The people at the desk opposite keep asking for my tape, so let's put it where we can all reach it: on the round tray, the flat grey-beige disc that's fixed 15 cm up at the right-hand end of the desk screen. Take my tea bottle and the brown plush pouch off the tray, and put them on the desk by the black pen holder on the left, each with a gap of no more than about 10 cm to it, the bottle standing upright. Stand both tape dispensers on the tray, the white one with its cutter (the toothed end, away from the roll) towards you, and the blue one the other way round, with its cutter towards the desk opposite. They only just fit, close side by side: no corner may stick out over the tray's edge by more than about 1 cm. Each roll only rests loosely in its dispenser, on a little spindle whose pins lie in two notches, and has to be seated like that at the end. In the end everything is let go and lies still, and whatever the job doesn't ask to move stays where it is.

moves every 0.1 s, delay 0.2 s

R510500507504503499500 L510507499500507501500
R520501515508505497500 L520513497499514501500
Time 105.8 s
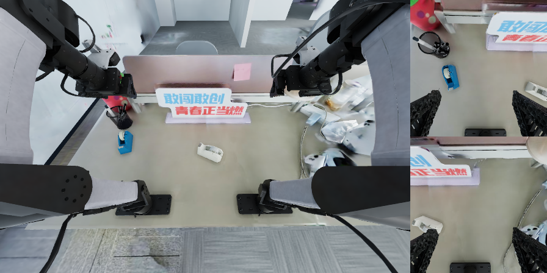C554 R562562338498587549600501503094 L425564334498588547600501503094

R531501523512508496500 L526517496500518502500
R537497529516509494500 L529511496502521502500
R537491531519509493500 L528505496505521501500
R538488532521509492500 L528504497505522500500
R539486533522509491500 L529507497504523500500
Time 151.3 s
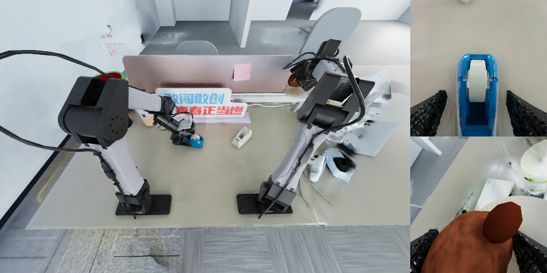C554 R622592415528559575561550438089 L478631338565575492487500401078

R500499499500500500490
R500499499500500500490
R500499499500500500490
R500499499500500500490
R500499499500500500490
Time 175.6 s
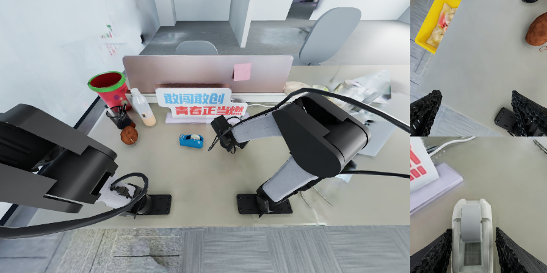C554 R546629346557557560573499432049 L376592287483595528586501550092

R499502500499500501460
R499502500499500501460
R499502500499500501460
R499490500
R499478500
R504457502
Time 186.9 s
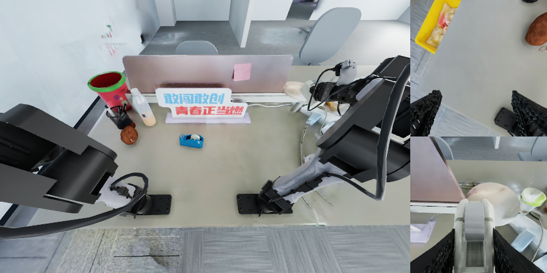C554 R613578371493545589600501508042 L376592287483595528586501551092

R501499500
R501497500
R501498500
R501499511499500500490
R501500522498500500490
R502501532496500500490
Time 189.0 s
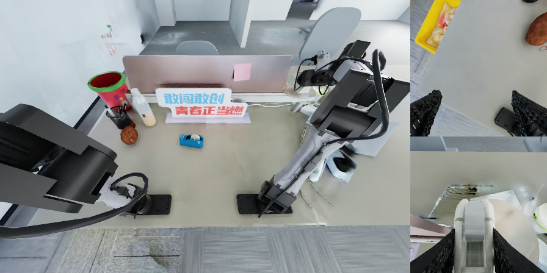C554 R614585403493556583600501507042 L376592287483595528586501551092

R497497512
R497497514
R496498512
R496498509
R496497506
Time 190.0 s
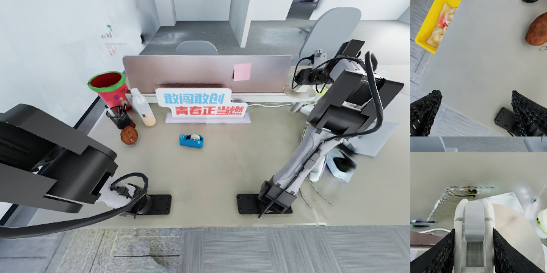C554 R614585407494556582600502507042 L376592287483595528586501551092

hold
hold
R502499501
hold
hold
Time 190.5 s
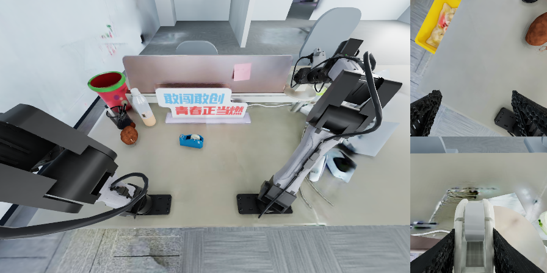C554 R613585408494556583600502506042 L376592287483595528586501551092

R501498500
R501498500
hold
R501498500
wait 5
R501501499499501498490
R501503497498502498490
R502506495498503497490
R501507494497504497490
R499509494497503498490
R497509494498502499490
R495506496
R494504496
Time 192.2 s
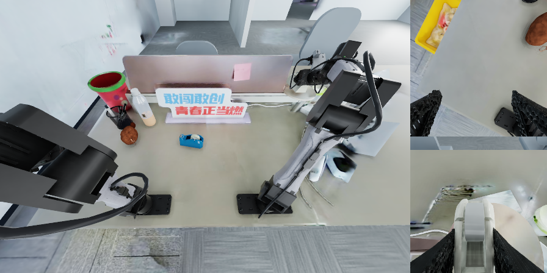C554 R615588407498558582600500502042 L376592287483595528586501551092

R494502497
R494501497
R494502496
R493503496
R493503496
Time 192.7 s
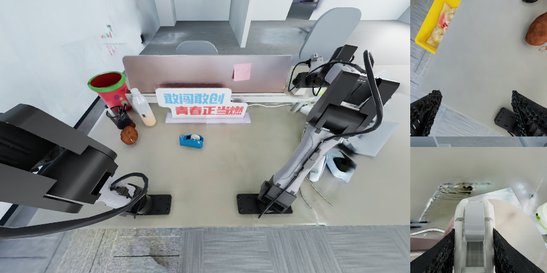C554 R615591407499558581600499502042 L376592287483595528586501551092

R493504495
R492504494
R492504494
R491504493
R491504493
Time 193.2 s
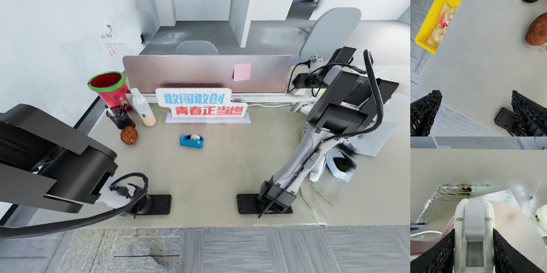C554 R616591408499556583600498502042 L376592287483595528586501551092

R491504493497500501490
R500500500500500500490
hold
hold
hold
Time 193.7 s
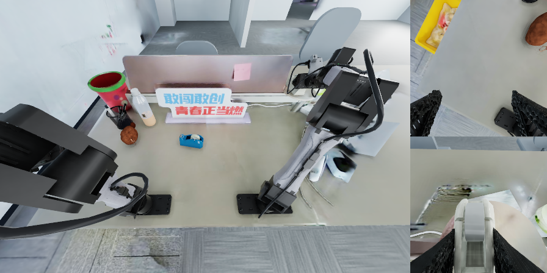C554 R616591408500556583600498502042 L376592287483595528586501551092

R500497500
R500494500
R498492499498500501490
R497490498
R495491497498500501490
R494492496
R494493496
R494493496
R494495496
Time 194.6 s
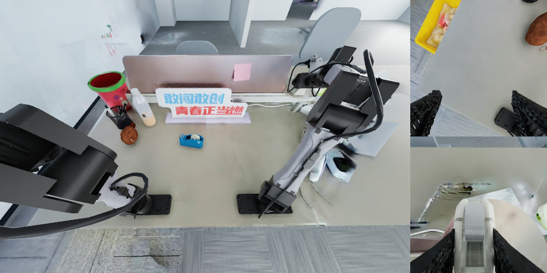C554 R615591407499558582600499502042 L376592287483595528586501551092

R494497496
R494498496
R494499496
R494500496
R494501496
R495500496
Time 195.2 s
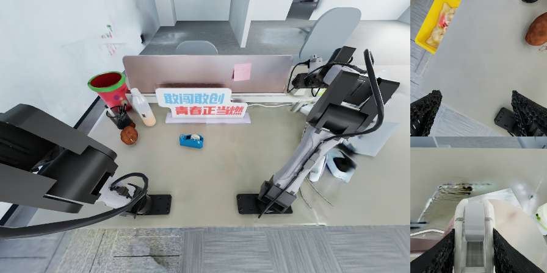C554 R615591407500557582600498502042 L376592287483595528586501551092

R495500496
R494500496
R494500496
R495501496
R495501496
R495500497
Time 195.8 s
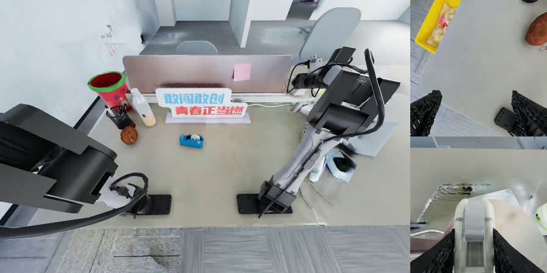C554 R615591407500557582600498501042 L376592287483595528586501551092

R496500498
R497500498
R497500498
R498501498
R498500499
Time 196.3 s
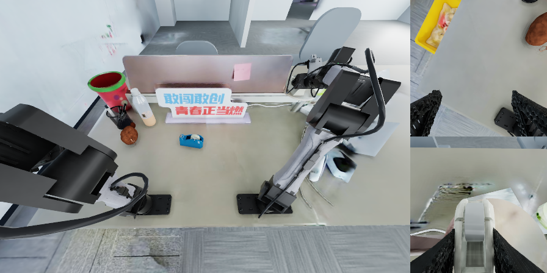C554 R614591406500557582600498501042 L376592287483595528586501551092

hold
hold
R500501500499499501520
R500501500499499501520
R500500500500499501518
R501502500
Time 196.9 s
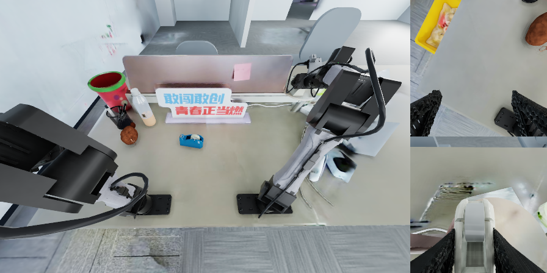C554 R613591406499557582600499502061 L376592287483595528586501551092

R502505500
R503505500
R503496496
R503487492
R503479487
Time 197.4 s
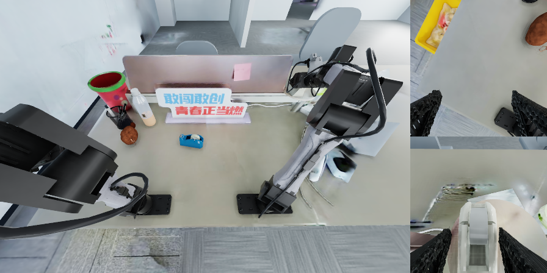C554 R613590406498557582600499503061 L376592287483595528586501551092

R502472483
R501471472
R503473462
R504482459
R501496455497500501500
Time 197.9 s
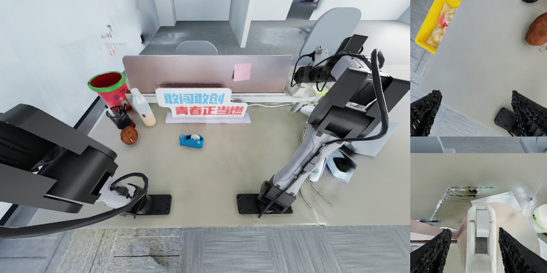C554 R612577401498555583600499503061 L376592287483595528586501551092

R498508454495499502500
R496514452494499502500
R489513454495496502500
R481512457496493501500
R475513461497491501500
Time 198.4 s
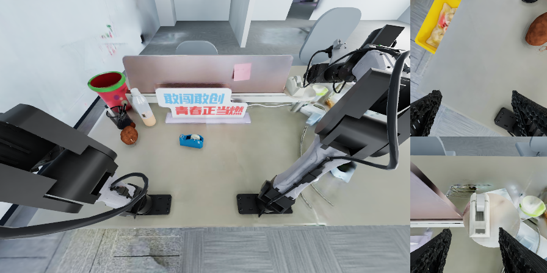C554 R611571383498555583600499503061 L376592287483595528586501551092

R467518468497489502510
R463523473496487502510
R460525477496486502505
R458526480496486502506
R455526481496485502506
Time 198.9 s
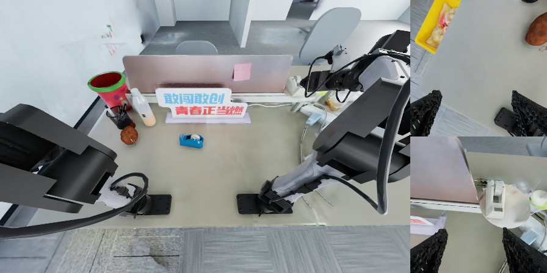C554 R601571372490555583599498513070 L376592287483595528586501551092

R452525482496484502500
R452525482496484502506
R452525481496484502506
R452526481496484503500
R453526482496484503505
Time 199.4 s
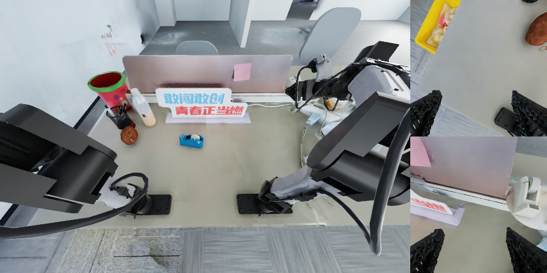C554 R585575365476556579595497531080 L376592287483595528586501551092

R453527482496484503505
R453527482496484503500
R453527481496484503500
R453526482495484502500
R454526482495484502500
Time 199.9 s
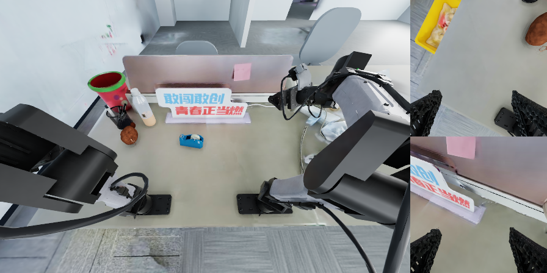C554 R565580359460557572586497551086 L376592287483595528586501551092

R454527482495484502506
R454529482495484503506
R455528482495484502500
R455527484496484502500
R456526485497484502500
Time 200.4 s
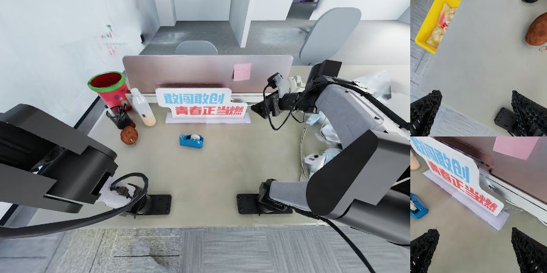C554 R547585353445558561574499568092 L376592287483595528586501551092

R457526486497484501500
R458525488498484501500
R458524489499484501500
R458525490499484501500
R458526490498483501500
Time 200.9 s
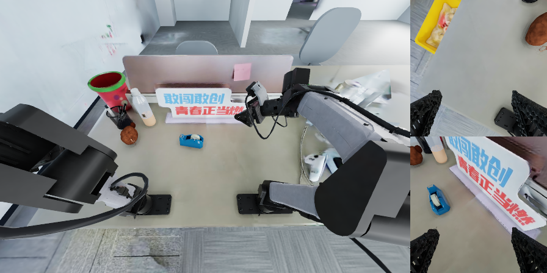C554 R528590348433558546557500582092 L376592287483595528586501551092

R458527491498483501500
R459530492497484500500
R459533491496484500500
R459533491496484500500
R460533491496485500500
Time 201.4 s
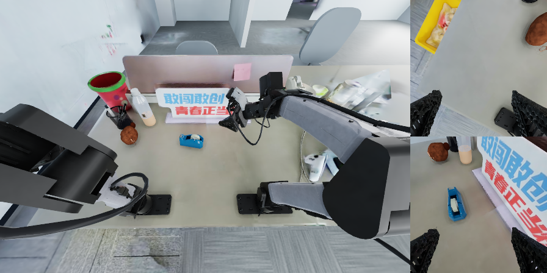C554 R512594344425557532539499592092 L376592287483595528586501551092

R462536491496486500500
R464537492497488500500
R469538493497491499500
R477535494496494499500
R483533497496497499500
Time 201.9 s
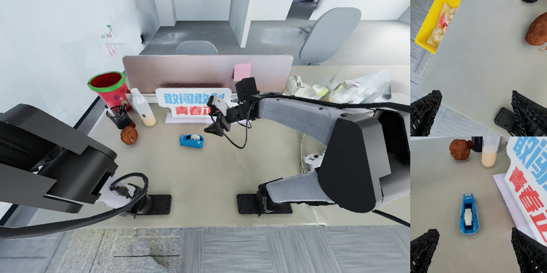C554 R494601340420557515517498599092 L376592287483595528586501551092

R489533498496499499500
R491535498495501498500
R494534497494501498500
R495531498495502497500
R497530498495502497500
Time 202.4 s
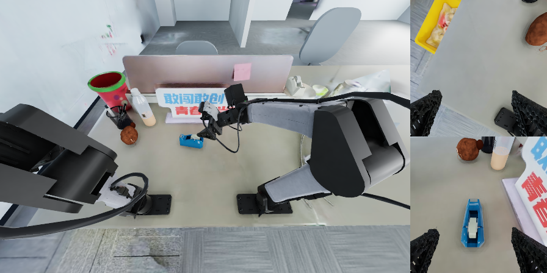C554 R487606339418556511512497599092 L376592287483595528586501551092

R499529498495502497500
R500530498494503496500
R501532498494503496500
R500532497494503496500
R502531496494503496500
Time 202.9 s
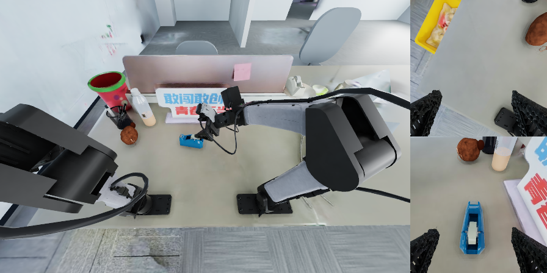C554 R485608339417555511511497599092 L376592287483595528586501551092

R503528497494503496500
R504526497494503496500
R504526497494503496500
R504526497494502496500
R505526496494502496500
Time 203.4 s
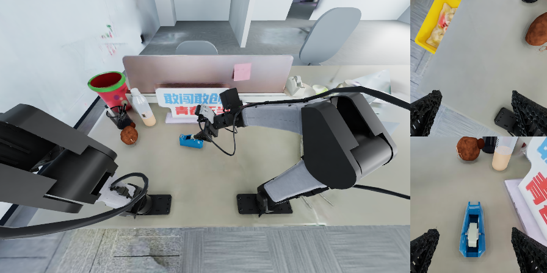C554 R484609339417555511511497599092 L376592287483595528586501551092

R504523496495502496500
R503513498497502498500
R501504500
hold
hold
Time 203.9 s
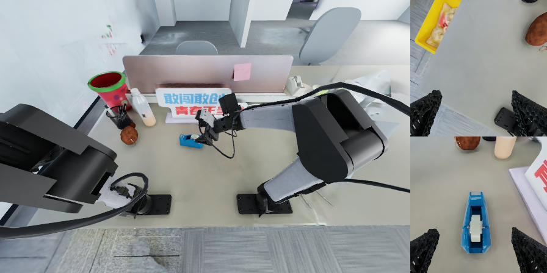C554 R485616338420559510513501599092 L376592287483595528586501551092

hold
hold
R492508500500499500500
R483517500
R479527501
R480531503
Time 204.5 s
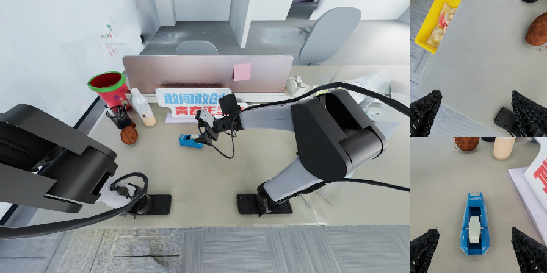C554 R483618338419558510513501599092 L376592287483595528586501551092

R486523507
R490514509503501501500
R492506509504501502500
R493505507503500502500
R495503505
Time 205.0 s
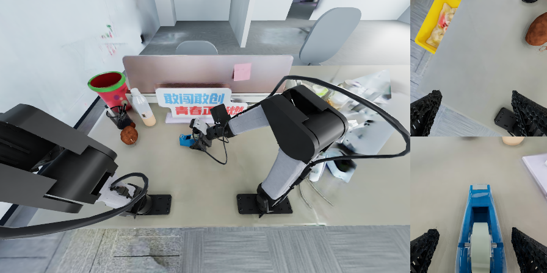C554 R478629338420560508512503599092 L376592287483595528586501551092

R497502503
R498499502
R498499501
R499500501501500500460
R499500501501500500460
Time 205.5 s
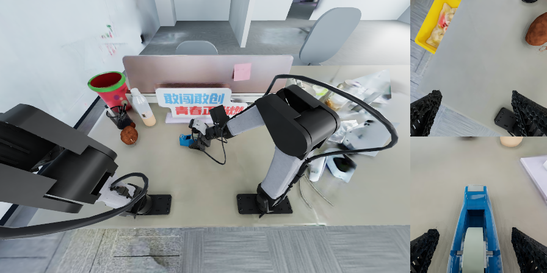C554 R477630339420559509512502599092 L376592287483595528586501551092

R499500500500500500460
R500501500500500500460
R500501500500500500460
R500501499500500500460
R500501499500500500460
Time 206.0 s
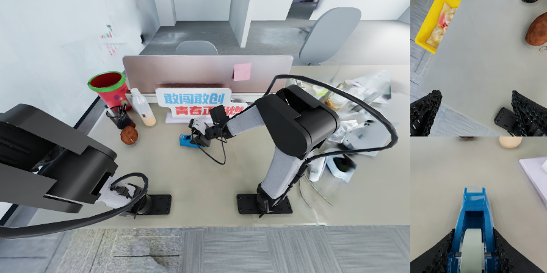C554 R477629339419558509513501599042 L376592287483595528586501551092

R500501499500500500460
R500488499
R500476499
R505456502
R509435504
R513430509
R514430515506498504490
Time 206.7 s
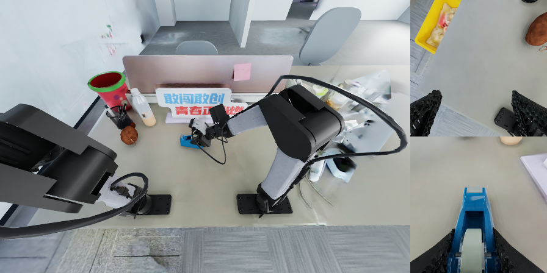C554 R478627337422563507514507599042 L376592287483595528586501551092

R517441515507497505490
R517449510505496505490
R509456503505495506490
R501457501507494508490
R495457501508494509490
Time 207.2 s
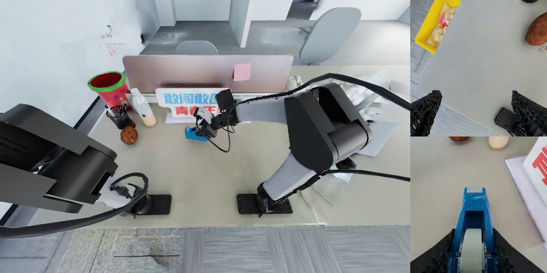C554 R485617342425566509518507598042 L376592287483595528586501551092

R493457503509494510490
R492456505510495510490
R492456506510495511490
R493460506509495510490
R495472503506496507490
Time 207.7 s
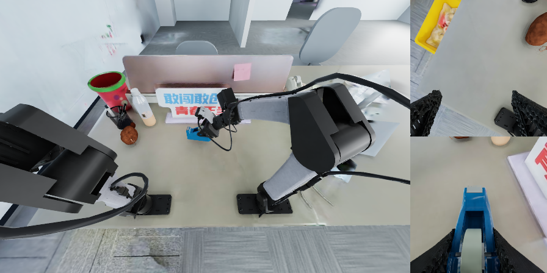C554 R486615341425566507516507598042 L376592287483595528586501551092

R497488500502498504490
R499500497
R500504497
R501505498
R501505498
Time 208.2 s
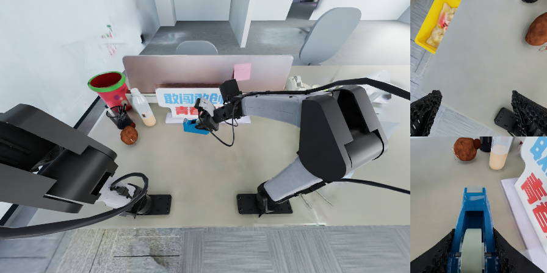C554 R484605343419558509512501599042 L376592287483595528586501551092

R501505499
R501505499
R501505498
R501505498
R501504499
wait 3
R511497502500504500490
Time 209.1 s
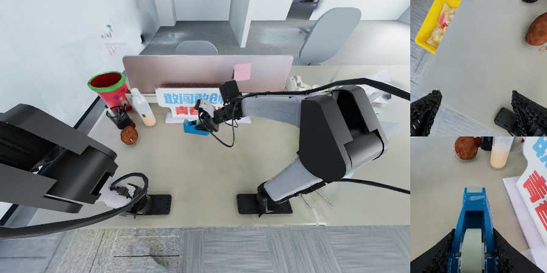C554 R485606342419559508512502599042 L376592287483595528586501551092

R523493502500508500490
R536489503501512500490
R543484503501514500490
R544484502501514499490
R544487501499514499490
R543490499498514498490
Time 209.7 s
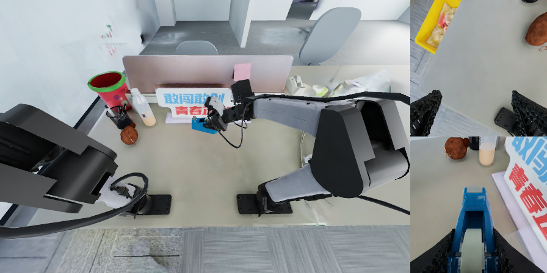C554 R496602344421558519524501597042 L376592287483595528586501551092

R543492498497514498490
R543492497497514499490
R544492498497514499490
R544492497497514499490
R542491497498513499490
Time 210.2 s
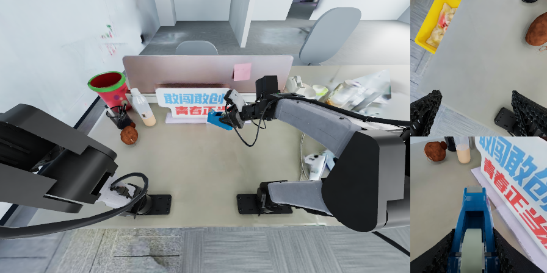C554 R516596346427557538547500589042 L376592287483595528586501551092

R541490497499512499490
R541488498500511499490
R541486499500511499490
R540482500501510499490
R539477502503509499490
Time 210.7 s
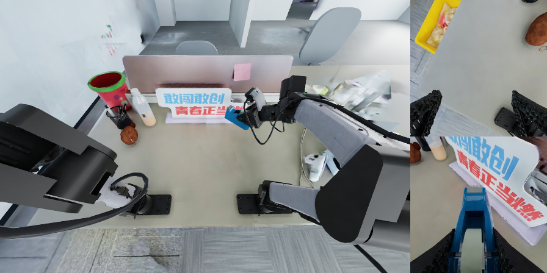C554 R535595347438560551566504575042 L376592287483595528586501551092

R539476503504509499490
R539478503504508499490
R539481502503508500490
R540483503502508500490
R540486504501508501490
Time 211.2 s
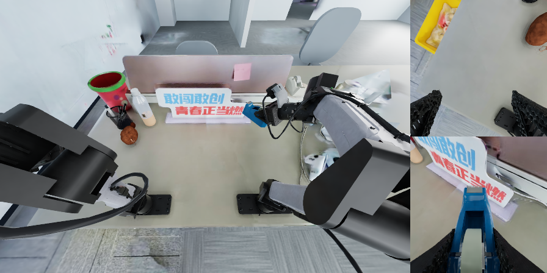C554 R554589348450560563579501562042 L376592287483595528586501551092

R540488505500507501490
R541489505500507501490
R541489506501507501490
R541490506501507501490
R541491506501507501490
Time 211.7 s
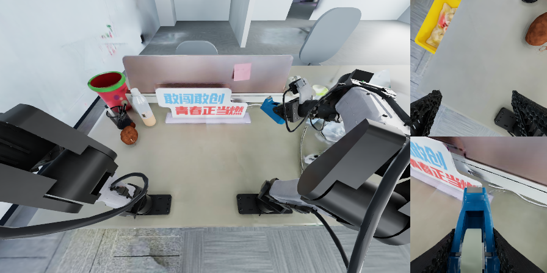C554 R570585349460560570587501549042 L376592287483595528586501551092

R542491507501507501490
R542491507502507501490
R543492507502507501490
R544492507502507500490
R545492509502508500490
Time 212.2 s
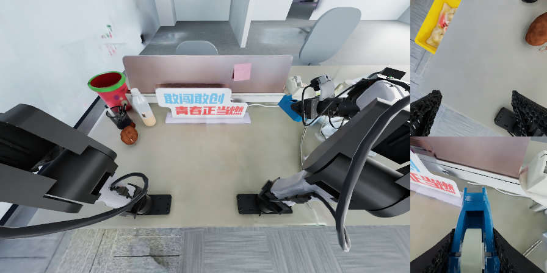C554 R588583351471559575593500536042 L376592287483595528586501551092

R546491509502508500490
R548492510502509500490
R551492510502509499490
R551493511502510499490
R552493512502510499490
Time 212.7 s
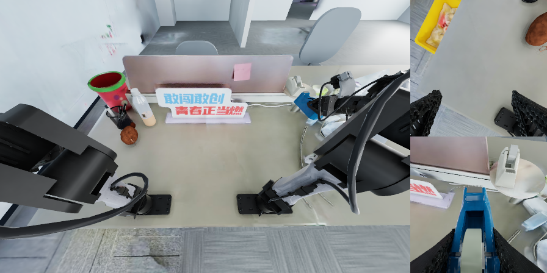C554 R607582353481559579597501523042 L376592287483595528586501551092

R553494512501511498490
R551496519501511498490
R550498526501511498490
R545499529501510497490
R538500534500508497490
